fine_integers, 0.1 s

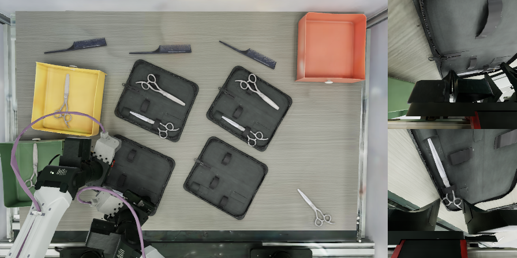R 178 151 23, 27 17 -95, 76 -64 10, 56. L 264 264 16, -9 -19 -98, -39 -89 21, 0. Camera 450 -5 844, -3 -2 -100, 1 -100 2
17843,15059,2258,-27653,-13128,-4967,5616,26398,26357,1624,28725,-6054,-667,0

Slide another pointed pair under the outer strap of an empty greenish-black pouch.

18248,15837,2333,-27188,-12700,-5557,7980,26097,26589,467,28726,-6055,-814,0
